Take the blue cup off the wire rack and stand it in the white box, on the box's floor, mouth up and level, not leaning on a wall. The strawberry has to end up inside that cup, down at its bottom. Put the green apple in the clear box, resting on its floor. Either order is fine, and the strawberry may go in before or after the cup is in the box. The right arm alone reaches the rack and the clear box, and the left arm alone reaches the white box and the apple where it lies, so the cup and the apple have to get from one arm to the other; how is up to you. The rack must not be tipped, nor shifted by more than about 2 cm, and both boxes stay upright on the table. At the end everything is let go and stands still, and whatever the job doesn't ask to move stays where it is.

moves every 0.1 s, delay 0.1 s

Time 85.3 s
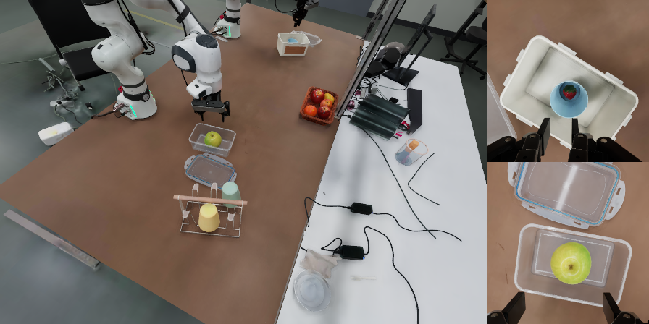C554 R480679435502600502400502504088e388551482 L610672688502600502422502438028e509551727

R497504494498499503500 L498503495
R499503495 L499503496
R501503497 L500503497
R502503499 L500502498
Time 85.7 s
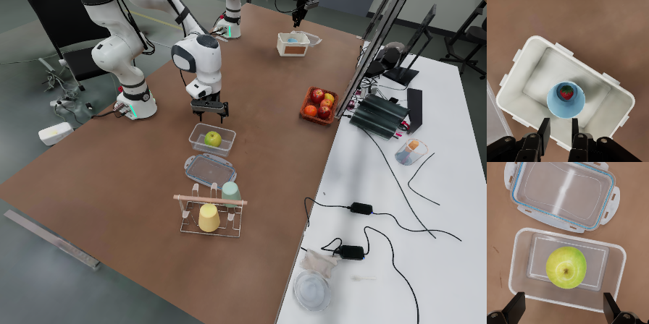C554 R478680434500600500400500504088e389551482 L610673687500600500422500437028e509551727

R503502500 L501501499
R503501500 L502500499
R503500500 L503499500
L503499500
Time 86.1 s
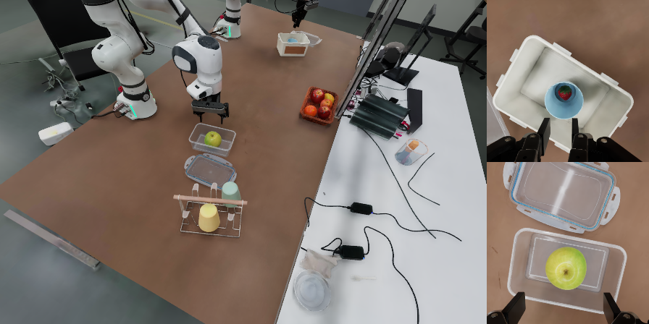C554 R479680434499600500400499504088e389551482 L609673686500600500422500437028e510551727

L502499500
hold
hold
hold
L500500499500500500540
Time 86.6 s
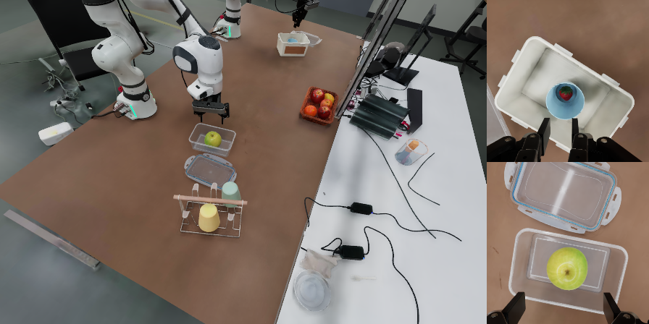C554 R479680434499600500400499504088e390551482 L610673686500600500422500437028e510552727

L500500500500500500540
L500500500500500500540
L500500500500500500540
L500500500500500500533
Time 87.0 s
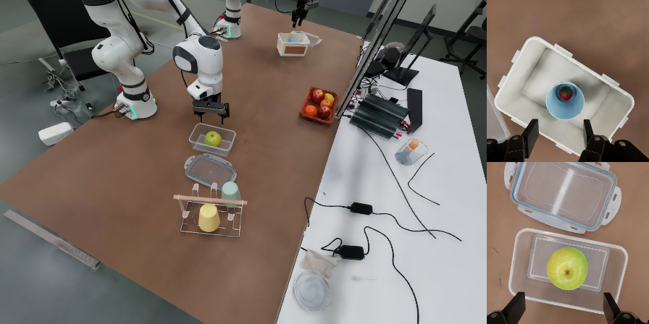C554 R479680434499600500400499504088e390551482 L610673686500600500422500437068e510552727

L500500500500500500520
L500500500500500500508
hold
hold
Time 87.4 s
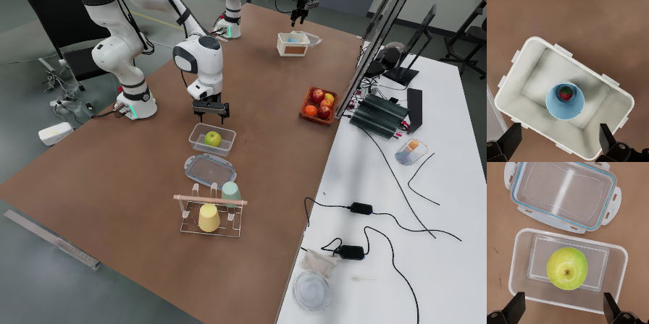C554 R479680434499600500400499504088e390551482 L610673686500600500422500437088e510552727

hold
hold
hold
hold
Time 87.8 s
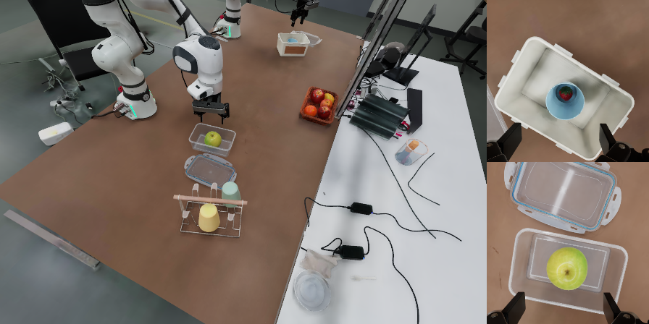C554 R479680434499600500400499504088e390551482 L610673686500600500422500437088e510552727

hold
hold
hold
hold
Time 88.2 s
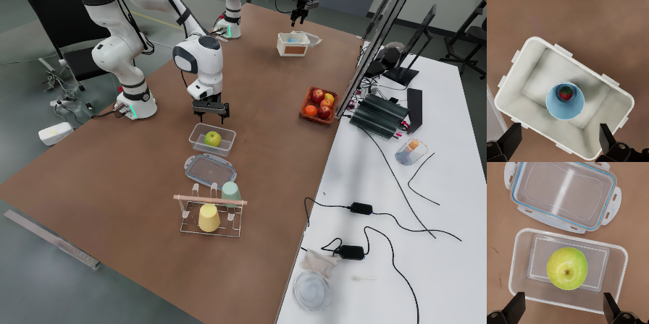C554 R479680434499600500400499504088e390551482 L610673686500600500422500437088e510552727

hold
hold
hold
hold
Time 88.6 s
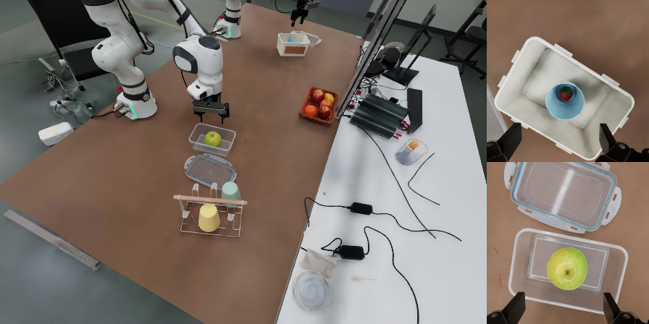C554 R479680434499600500400499504088e390551482 L610673686500600500422500437088e510552727

done
